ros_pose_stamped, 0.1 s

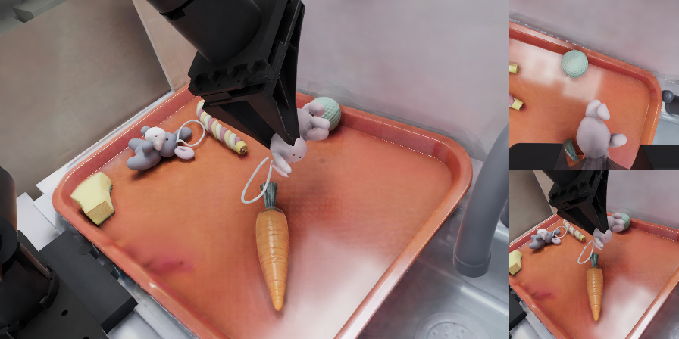R 242 -120 93, 39 -14 -91, 28 -92 26, 18. Camera 45 -373 347, 41 63 -66, 69 -69 -24
pose: {position: {x: 0.2425, y: -0.1202, z: 0.0931}, orientation: {x: 0.963, y: 0.167, z: 0.183, w: 0.103}}
gripper: {position: 0.0183}

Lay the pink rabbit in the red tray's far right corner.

pose: {position: {x: 0.2886, y: -0.1405, z: 0.0872}, orientation: {x: 0.897, y: 0.380, z: 0.216, w: 0.069}}
gripper: {position: 0.0043}
